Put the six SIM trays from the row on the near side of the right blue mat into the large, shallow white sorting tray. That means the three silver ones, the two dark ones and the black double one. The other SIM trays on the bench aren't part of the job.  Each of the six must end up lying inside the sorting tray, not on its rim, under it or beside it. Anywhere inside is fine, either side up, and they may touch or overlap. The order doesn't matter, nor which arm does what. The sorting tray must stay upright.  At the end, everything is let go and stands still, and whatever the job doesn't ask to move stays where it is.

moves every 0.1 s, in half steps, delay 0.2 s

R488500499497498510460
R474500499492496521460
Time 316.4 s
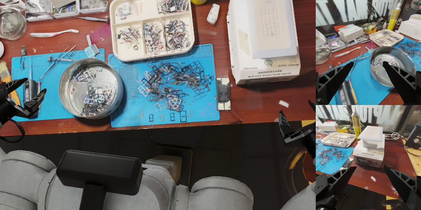C579 R570709276478559578596499527082e526691176 L372710300540560570587499451083e393693194

R476502500492496519460e530474477
R476504500492496517477e533468469
R471510495488496519489
R470506497490494521500
R470504497492494519500e528472483
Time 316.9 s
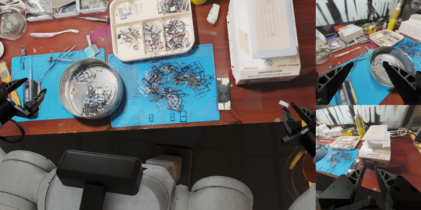C579 R563709276466559573594518529026e532687173 L372710300540560570587499451083e393693194

R470506499492494517500e532466477
R469512495490494517500
R478508496493496513500
R478506498493496511500e525474487
R472506499491494513500e533466485
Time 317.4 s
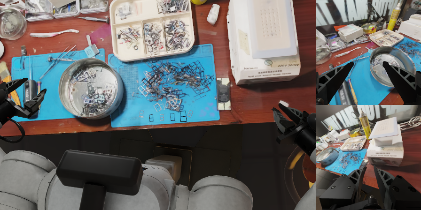C579 R557710276455558568589532532026e537683170 L372710300540560570587499451083e393693194

R469512493489492513500
R474508497491494513500
R474506499493494513500
R472506499493494511500e529470491
R470508499493494511500e533462489
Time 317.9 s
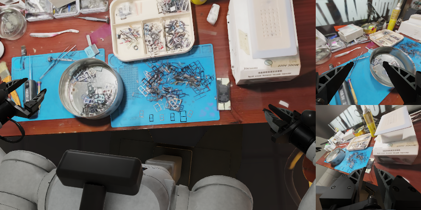C579 R550711275444556561583545534026e543678169 L372710300540560570587499451083e393693194

R469514493489492509500
R472510497491494509500
R472508499493494507500
R470508499494494505500e520478498
R468508499494494505500e524474498
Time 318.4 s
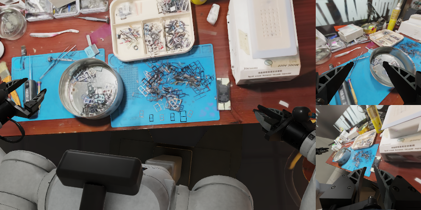C579 R542713275437556554577554534026e548673169 L372710300540560570587499451083e393693194

R467512495490494505500
R470510497490494505500
R470506499492494505500
R470506501494494505500
R470508501494494503500e521482506
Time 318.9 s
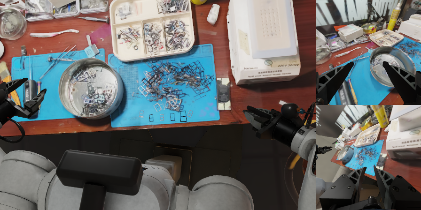C579 R535715275432556548573559534026e552670169 L372710300540560570587499451083e393693194

R470508499494494501500e524478504
R469512495492494499500
R470512497492496499500
R470510499492494499500
R468508499492494499500e525482510
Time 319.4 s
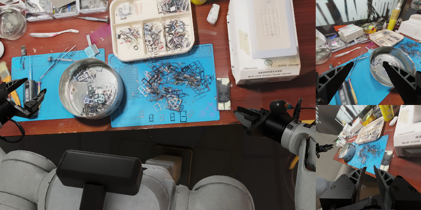C579 R529717274431558542572561533026e555668171 L372710300540560570587499451083e393693194

R470508499494494499500e527476511
R479508494496496498500
R480508498496498498500
R476510498494498497500e519484510
R470508499491496495500e526480515
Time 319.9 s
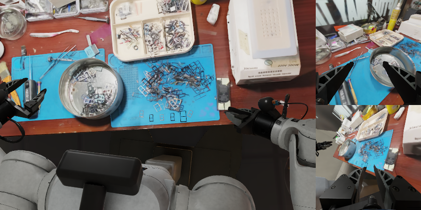C579 R523720274430562536572562532026e559666173 L372710300540560570587499451083e393693194

R469512495491494493500
R468512497491496495500
R470510499491496495500e520492518
R476506500496496496500e526478517
R478510496495496494500
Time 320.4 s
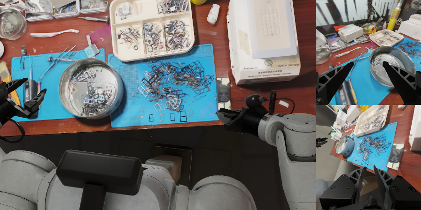C579 R517723274433568530574561529026e562664176 L372710300540560570587499451083e393693194

R473512495491498493500
R470510499491498493500
R470510499493498491500
R472512497493498491500e529480533
R472510497493496491500e530482537
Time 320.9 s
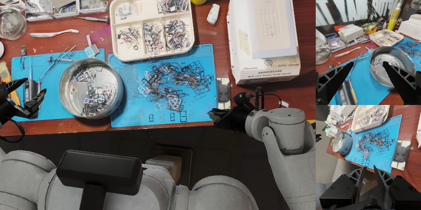C579 R511726274437574525578557526026e567663181 L372710300540560570587499451083e393693194

R474514497491498489500
R470512497491498489500
R468510499493498489500e528486553
R476508500495498490500e534470555
R478512496493498489500
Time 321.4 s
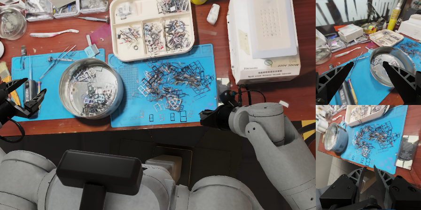C579 R504729274446582518584551521026e573662191 L372710300540560570587499451083e393693194

R476514496492500485500
R472510499492500485500e508516556
R470508501495500488500e503520552
R476510502495500486500
R470510501493500487500
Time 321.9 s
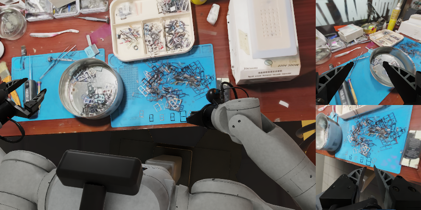C579 R499733273456589513589542517026e576662203 L372710300540560570587499451083e393693194

R466510501495500486500
R474508503497500490500e489526545
R476508500495502488500e491518551
R484512502494502482500
R474510501495502486500
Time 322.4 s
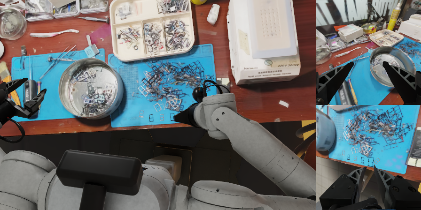C579 R494736273470595508595529513026e572673214 L372710300540560570587499451083e393693194

R478510500495502488500e483520550
R484508500497500492500e495502547
R490506503497500490500
R488508501497502490500
R484508500497502492500
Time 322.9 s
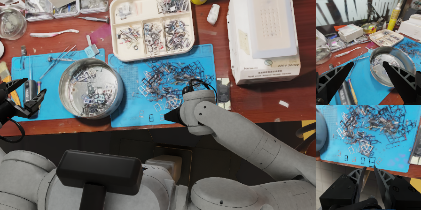C579 R489739273480598504598519510026e567678225 L372710300540560570587499451083e393693194

R488508499497502490500e492496545
R488506499497502492500e499484554
R492506503499500492500
R492506501497500494500
R492506501497502494500e496484543
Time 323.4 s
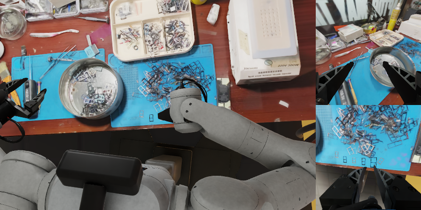C579 R486740273487599503599512508026e564679235 L372710300540560570587499451083e393693194

R494504503499502492500e498478544
R494504501499500494500
R494504501499500494500
R494506499499502494500e494482539
R494504501499500494500
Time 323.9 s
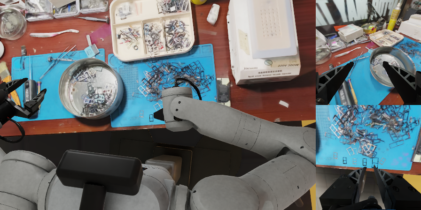C579 R485741273492600502599508506026e563677243 L372710300540560570587499451083e393693194

R496504502499500494500
R494506501497502494500e488482537
R494506501497500492500e488478541
R496504504499500492500
R496504500
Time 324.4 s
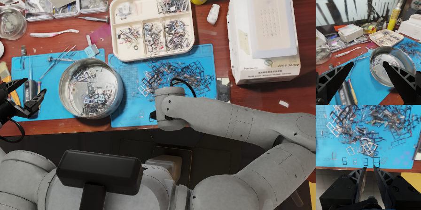C579 R483743273497600500600503505026e561673251 L372710300540560570587499451083e393693194

R498502500
Re499486514
Re499486514
hold
hold
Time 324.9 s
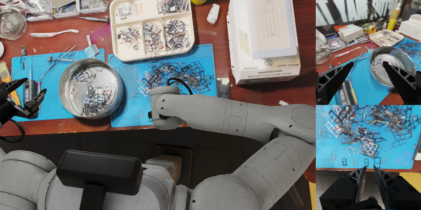C579 R482743273500600500600500505026e559672255 L372710300540560570587499451083e393693194

hold
hold
hold
hold
hold
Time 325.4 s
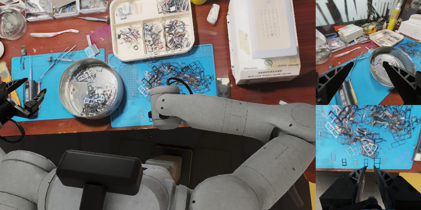C579 R483743273500600500600500505026e559671256 L372710300540560570587499451083e393693194

R498502498
R498506496
R496506496e496480521
R496508496e497472528
R500504502
R500506498
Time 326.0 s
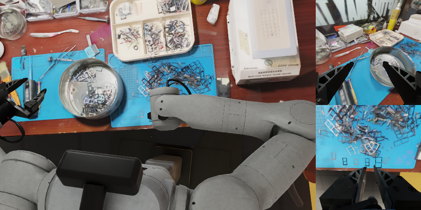C579 R481744272499600500600501505026e559669258 L372710300540560570587499451083e393693194

R496506498500502498500e492480523
R496506498e491472529
R498504502
R498506498
R498508498e496480517
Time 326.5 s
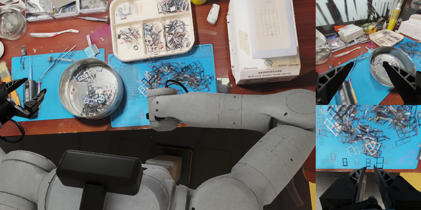C579 R481745272500600500600500504026e557664263 L372710300540560570587499451083e393693194

R498508498e494474521
R500506502
R498508498
R498508498500502500500e493482515
R498508498e492478519
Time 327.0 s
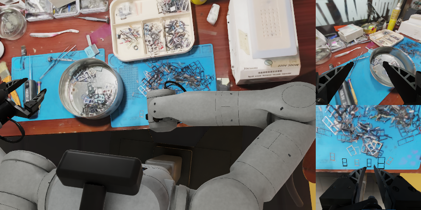C579 R480747272500600500600500504026e556661266 L372710300540560570587499451083e393693194

R502506502
R500506500
R498508500
R498508498e493484513
R500508498500502500500e491482515
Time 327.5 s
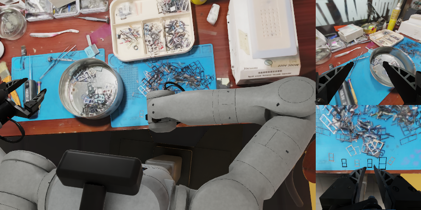C579 R479749271500600500600500503026e554659269 L372710300540560570587499451083e393693194

R502506502
R502508500
R500508500
R500506498
R498506498e493488511
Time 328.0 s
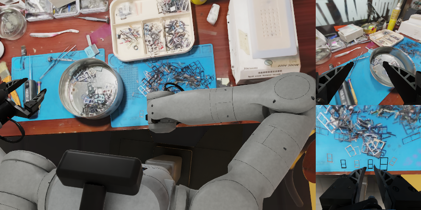C579 R479751271500600500600500502026e553657271 L372710300540560570587499451083e393693194

R498508498e491486513
R502506504
R502506502
R500500500
hold
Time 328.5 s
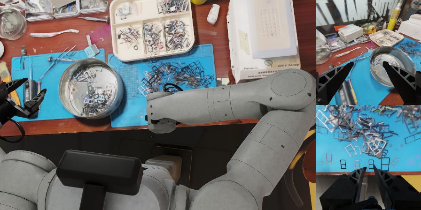C579 R479752271500600500600500502025e552656272 L372710300540560570587499451083e393693194

R502498500
hold
R502502500
R504504500
R504502500500500500482
R504502500500500500482
R506502499500500500491
R504502500
R504502500500500498495
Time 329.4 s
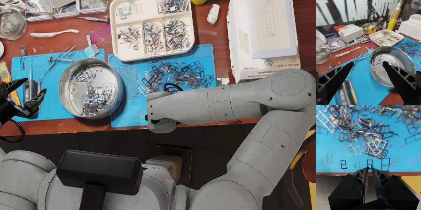C579 R479752271499600500600501502013e552655272 L372710300540560570587499451083e393693194

R504502498500500498495
R504488500500500500504
R504474504
R502444538506498501490
R499420572514498501490e509442511
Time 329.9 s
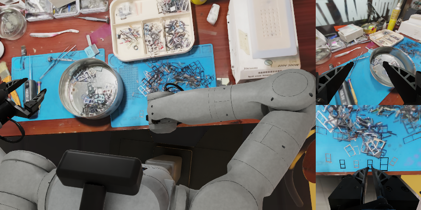C579 R480750271500600499600500502013e553654272 L372710300540560570587499451083e393693194

R498444557512500501504e505456510
R496480522
hold
R498498498500498502490
hold
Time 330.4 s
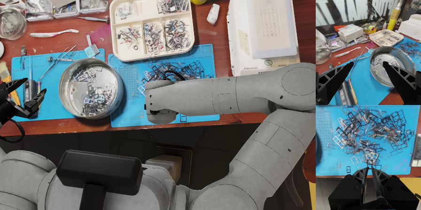C579 R480740280500600506600499502013e554647273 L372710300540560570587499451083e393693194

R498498500500500500504
hold
hold
R500498502500500500490
R500498502500500500504
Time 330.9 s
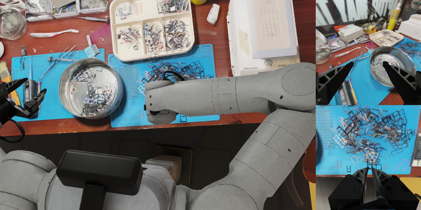C579 R480740280500600505600500503013e554647273 L372710300540560570587499451083e393693194

hold
hold
R500500500500500500490
R496502519502498502490e500504498
R485502568511496505504e498512498
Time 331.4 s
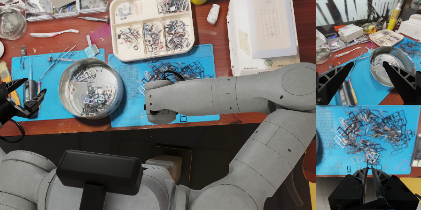C579 R480740280500600505600500503013e554647273 L372710300540560570587499451083e393693194

R475502627521496510500e492522499
R477498669529496509500e488530499
R495494685529496505490e486536499
R516494677524498502490e484538498
R538498655520502496504e486536497
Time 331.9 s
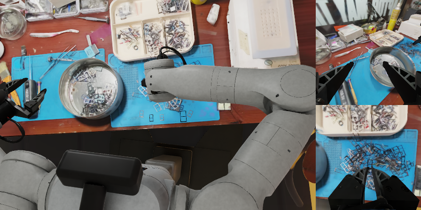C579 R476739313494597524599504510013e552652273 L372710300540560570587499451083e393693194

R544502612512502495500e488530497
R529504563506502497500e494518497
R511502525502502500490e496508498
R496502502
R496502498500498500504
